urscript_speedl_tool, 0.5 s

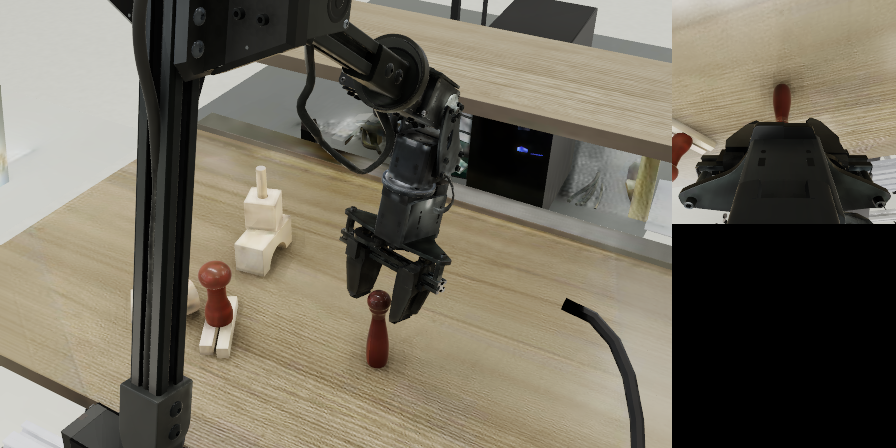R 36 432 548, -17 97 -18, 71 0 -71, 34. Camera 502, 0 56 83, 100 0 0

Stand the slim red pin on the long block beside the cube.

speedl(in_tool([-0.001, 0.002, -0.003, 0.01, 0.05, -0.01]), a=5)
rq_move(208)
